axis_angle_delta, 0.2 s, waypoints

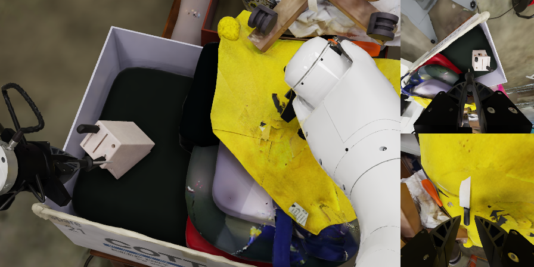R 674 -81 441, 49 5 -87, -80 43 -43, 28. L 432 254 434, 45 -29 -85, 54 84 -1, 15. Camera 174 -26 1258, 40 10 -91, 25 -97 0

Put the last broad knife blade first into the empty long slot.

right position: 0.7 0.1 -0.8; rotation: 0.14 -0.98 0.16 2.7; gripper: 2.7
left position: 1.1 0.8 -0.4; rotation: -0.08 0.64 -0.77 0.6; gripper: 0.0
